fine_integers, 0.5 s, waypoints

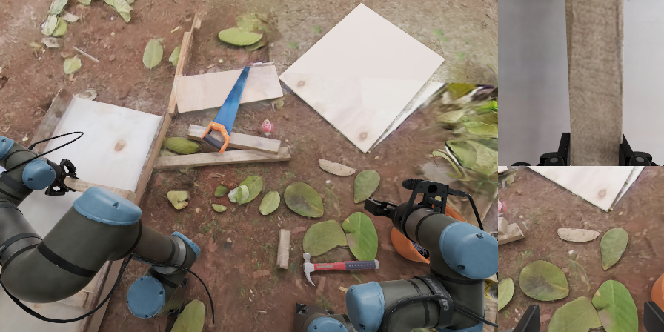R 373 -339 426, 49 2 -87, 0 -100 -2, 88. L 303 704 152, 2 -9 -100, 100 -1 2, 41. Camera 124 -15 1135, 37 8 -93, 20 -98 0
37259,-33925,42617,-30237,-11,-7890,8760,30344,70396,15174,21853,21516,-724,4101

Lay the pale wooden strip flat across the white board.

37260,-33925,42621,-30236,-11,-7891,8760,30289,70287,12569,21848,21501,-762,52
